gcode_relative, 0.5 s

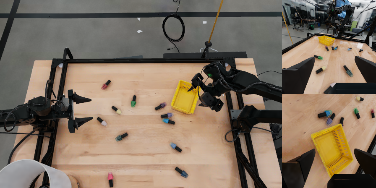R 105 -234 119, 4 54 -84, 63 63 44, 80. L 31 230 165, 16 -97 -17, -98 -18 11, 80. Camera -294 1 1034, 41 1 -91, 0 -100 -1

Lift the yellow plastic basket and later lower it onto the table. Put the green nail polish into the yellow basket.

T1 G91 G1 X30.4 Y-22.1 Z-16.0 A-8.4 B7.5 C11.8 S79.8
